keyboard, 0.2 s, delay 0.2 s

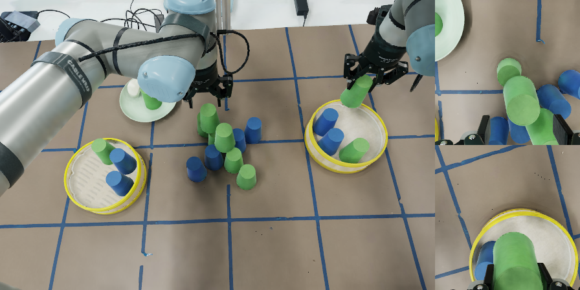R 339 615 431, 1 100 0, 97 -1 -24, 47. L -61 611 388, -1 100 1, 100 1 3, 68. Camera 813, -4 91 40, 100 5 0

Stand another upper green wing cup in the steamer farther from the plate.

R> x39
